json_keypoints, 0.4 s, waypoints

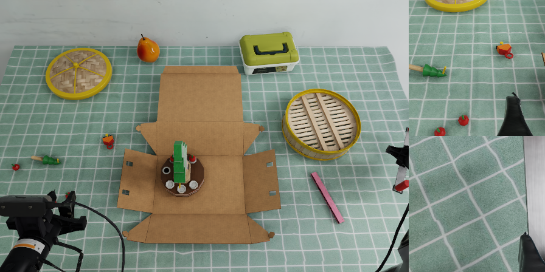R 349 -557 73, 48 -24 -84, -45 -89 0, 22. L 201 297 204, 86 -1 -52, -1 -100 -1, 35. Camera 0 -3 851, 47 0 -88, 0 -100 0
{"right": {"points": [291.8, -527.8, 174.2, 358.7, -538.1, 72.9, 339.8, -575.5, 73.0]}, "left": {"points": [97.9, 298.0, 266.0, 200.2, 269.6, 203.6, 201.0, 324.6, 204.1]}}

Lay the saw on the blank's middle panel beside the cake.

{"right": {"points": [273.7, -488.3, 181.9, 335.8, -498.3, 79.2, 329.8, -517.4, 79.4]}, "left": {"points": [97.9, 298.0, 266.1, 200.1, 269.0, 203.7, 201.0, 325.2, 204.2]}}
